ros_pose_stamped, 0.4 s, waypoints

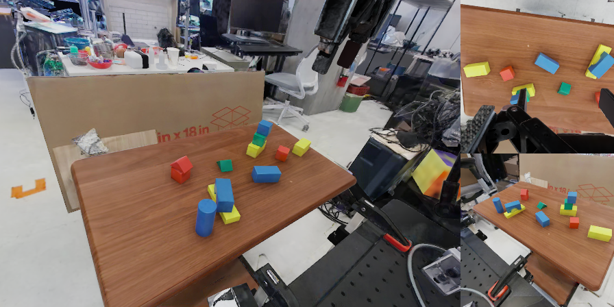R 478 -33 273, 8 -3 -100, -16 99 -4, 78. Camera 278 298 333, 63 -53 -57, -54 -82 17
pose: {position: {x: 0.4779, y: -0.0328, z: 0.2734}, orientation: {x: -0.083, y: 0.996, z: -0.019, w: 0.040}}
gripper: {position: 0.0775}

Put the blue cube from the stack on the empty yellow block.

pose: {position: {x: 0.5974, y: -0.0782, z: 0.1881}, orientation: {x: -0.195, y: 0.981, z: -0.007, w: 0.012}}
gripper: {position: 0.0676}
